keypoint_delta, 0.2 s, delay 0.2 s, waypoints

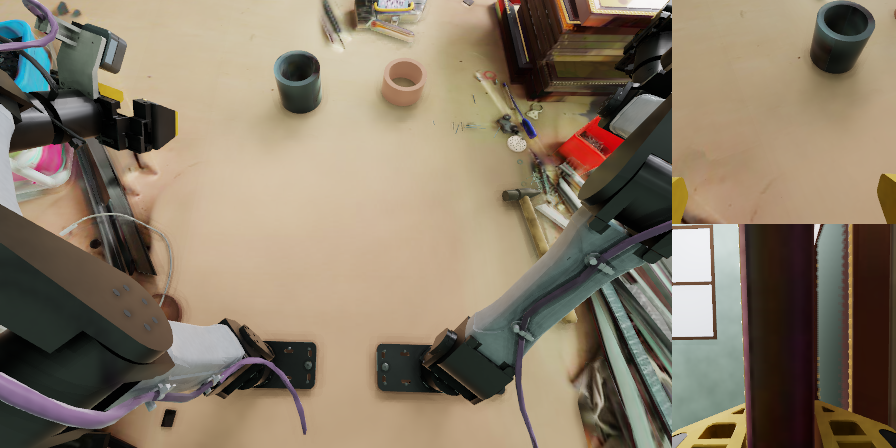R 545 377 513, 41 -3 91, 0 100 3, 22. L -285 372 325, 32 65 69, 91 -2 -40, 92. Camera 570, -1 94 35, 100 1 0

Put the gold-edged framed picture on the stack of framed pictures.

R496482498493500500495456502 L499499501506501495498501501
